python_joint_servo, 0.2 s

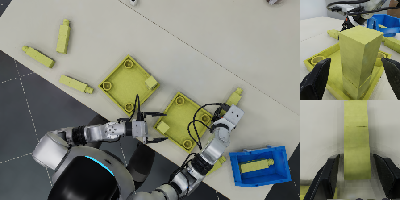R joints -38 -29 -7 18 17 66 10, 388 -253 17, 63 1 -78, 1 -100 -1, 48. L joints -2 15 -44 -20 -5 12 -5, 219 -88 82, 59 -80 -10, -80 -60 1, 73. Camera 228 -22 1043, 4 3 -100, 55 -83 0
right.servo_j([-0.661, -0.507, -0.126, 0.308, 0.295, 1.148, 0.181])
right.gripper.move(0.048)
left.servo_j([-0.027, 0.259, -0.776, -0.354, -0.083, 0.205, -0.092])
left.gripper.move(0.073)

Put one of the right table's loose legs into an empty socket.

right.servo_j([-0.667, -0.501, -0.121, 0.325, 0.289, 1.133, 0.180])
right.gripper.move(0.003)
left.servo_j([-0.037, 0.253, -0.779, -0.348, -0.075, 0.211, -0.088])
left.gripper.move(0.031)
